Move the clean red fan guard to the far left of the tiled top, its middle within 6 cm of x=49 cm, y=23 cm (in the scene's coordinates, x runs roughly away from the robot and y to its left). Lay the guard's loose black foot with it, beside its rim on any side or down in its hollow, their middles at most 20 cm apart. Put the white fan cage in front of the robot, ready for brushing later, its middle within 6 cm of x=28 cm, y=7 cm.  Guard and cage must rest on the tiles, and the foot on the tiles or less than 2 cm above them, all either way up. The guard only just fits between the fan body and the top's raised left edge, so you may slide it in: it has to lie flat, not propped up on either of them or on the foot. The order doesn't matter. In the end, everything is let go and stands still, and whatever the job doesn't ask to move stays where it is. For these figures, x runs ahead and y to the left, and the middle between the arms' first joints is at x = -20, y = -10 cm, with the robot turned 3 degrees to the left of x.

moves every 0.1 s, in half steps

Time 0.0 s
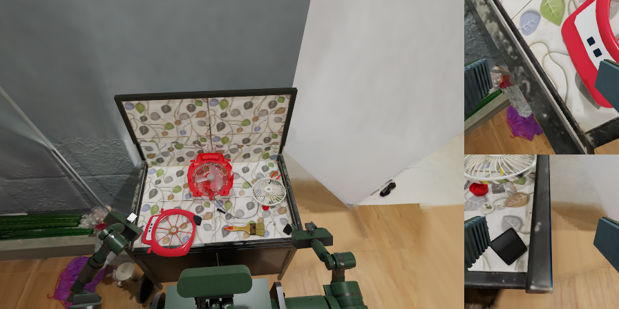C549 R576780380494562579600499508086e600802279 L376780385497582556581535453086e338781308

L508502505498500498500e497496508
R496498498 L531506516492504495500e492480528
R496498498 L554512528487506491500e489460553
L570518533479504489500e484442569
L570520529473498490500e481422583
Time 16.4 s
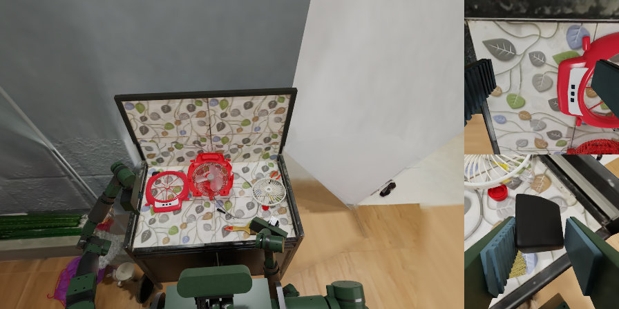C549 R542778380534574558586501449037e539796303 L382767400500600500493500600080e346747347

hold
hold
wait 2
R492498505502498500490e500500502
R466494524504488498490e497496510
R429486546506476496490e493492522
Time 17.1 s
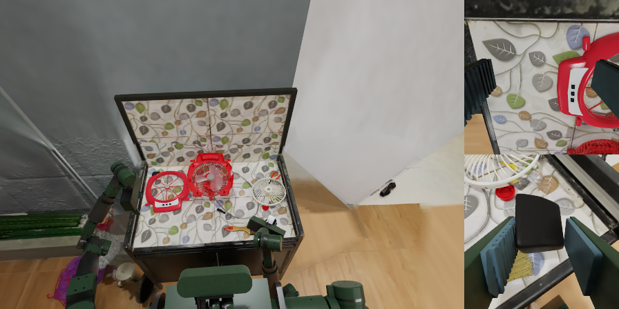C549 R537778384531573561589500454037e538795305 L382767400500600500493500600080e346747347

R392480563508464497490e490486535
R359476571510454497490e487480545
R331476569510448495490e487476553
R306478560510444495490e482470559
R291484545510440495490e482464561
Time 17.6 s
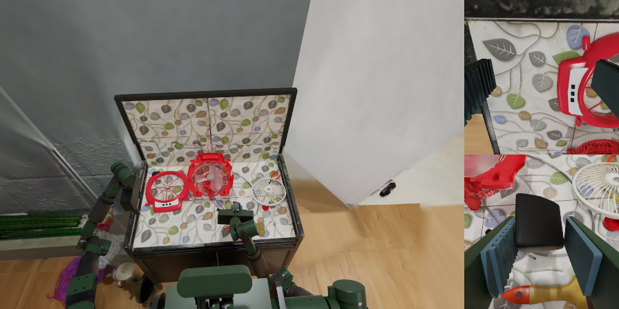C549 R493773401501566575600498500036e535789317 L382767400500600500493500600080e346747347

R286492528508440495490e482460563
R289506510504442494490e480454565
R298518495500444494490e480450565
R319530484496448496490e482448563
R345538480494456496490e484446557
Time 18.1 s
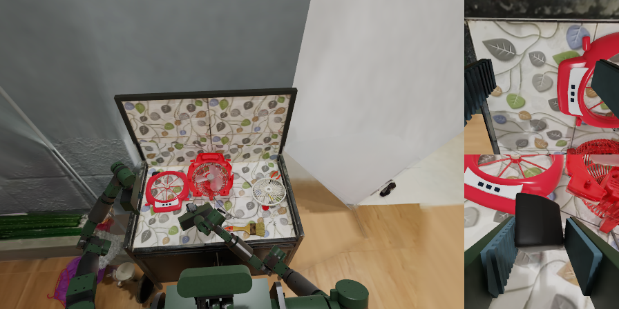C549 R439778401466567566586494551036e530777334 L382767400500600500493500600080e346747347

R371544480492464495490e483446553
R395544485490470497490e485446547
R418544493490478497490e487448543
R440538500490484497490e488452537
R457532507492490499490e490458529
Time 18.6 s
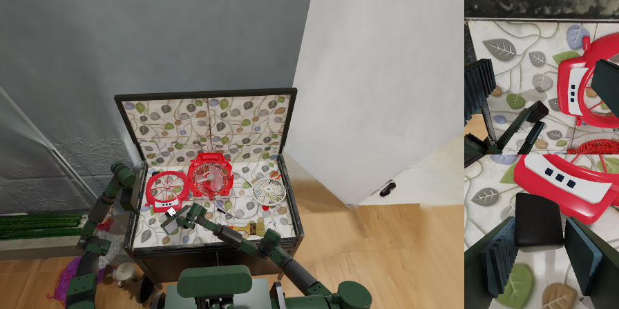C549 R415790398454573550572498569036e526764345 L382767400500600500493500600080e346747347

R471522512494494500490e492466524
R481514511496496500490e493474516
R490506505e495486508
R498502502e498494504
hold
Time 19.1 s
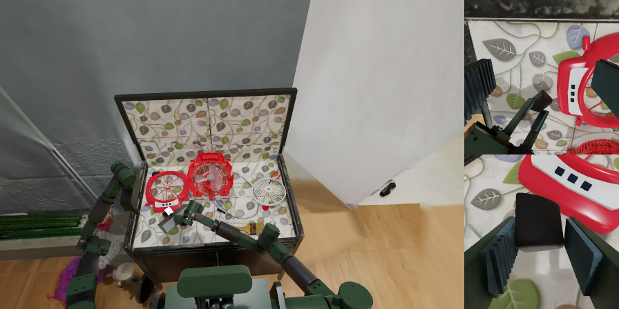C549 R412793400452574547571500571036e525759348 L382767400500600500493500600080e346747347

hold
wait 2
R496512502
R494524502498500500490
R494526500e486520471
R494522498e484524467
